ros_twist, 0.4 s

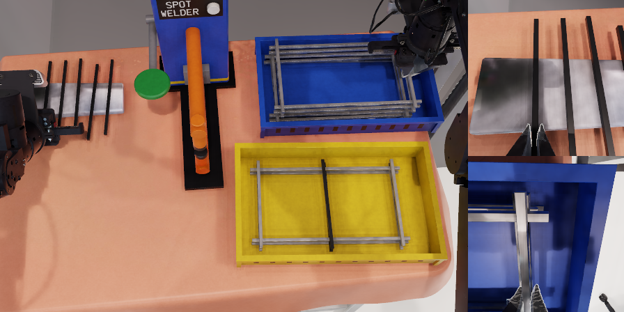R 501 -344 58, -1 0 -100, -4 -100 0, 5. L 480 280 21, 71 -4 -70, -4 -100 1, 5. Camera 1 -3 868, 41 -4 -91, -8 -100 1

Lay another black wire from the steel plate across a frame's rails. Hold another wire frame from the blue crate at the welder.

right_twist: {linear: {x: -0.007, y: 0.000, z: 0.042}, angular: {x: 0.00, y: 0.00, z: 0.00}}
right_gripper: {position: 0.000}
left_twist: {linear: {x: 0.005, y: 0.001, z: 0.042}, angular: {x: 0.00, y: -0.01, z: 0.00}}
left_gripper: {position: 0.000}
